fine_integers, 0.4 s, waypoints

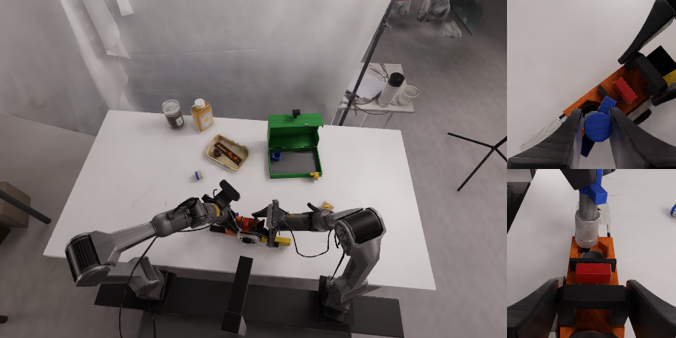R 201 -20 100, 9 89 -44, 100 -10 0, 52. L 203 59 167, 36 -34 -87, -69 -73 0, 19. Camera -150 -30 1059, 51 2 -86, 6 -100 1
20056,-1956,9955,-16240,-14706,-10108,5200,20325,5918,16660,26622,-10568,7073,1874

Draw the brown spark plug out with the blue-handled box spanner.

19954,-2047,9752,-16407,-14781,-10004,1090,20797,5622,18712,25230,-12287,7270,0
